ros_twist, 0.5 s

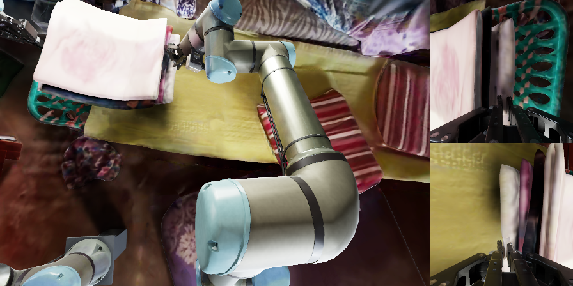R 687 -17 146, 5 45 -89, 8 89 46, 9. L 728 426 164, -5 -45 -89, 8 89 -45, 9. Camera 278 -71 836, 17 -11 -98, -2 -99 11

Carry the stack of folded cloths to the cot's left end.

right_twist: {linear: {x: 0.011, y: 0.046, z: -0.023}, angular: {x: 0.00, y: 0.00, z: 0.00}}
right_gripper: {position: 0.000}
left_twist: {linear: {x: 0.010, y: 0.046, z: -0.025}, angular: {x: 0.00, y: 0.00, z: 0.00}}
left_gripper: {position: 0.000}
